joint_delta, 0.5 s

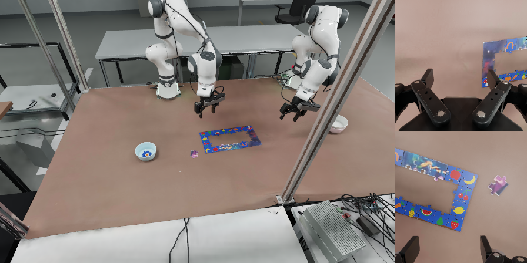R joints 18 8 3 -123 1 131 -2, 517 -313 198, 1 1 -100, 40 -92 0, 80. L joints -25 28 -6 -99 -13 134 -22, 587 145 172, 0 -25 -97, 1 -97 25, 84. Camera 1492 -486 987, -73 9 -68, 12 99 0

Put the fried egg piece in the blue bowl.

R524515513551490455564507 L500500500500500500500499
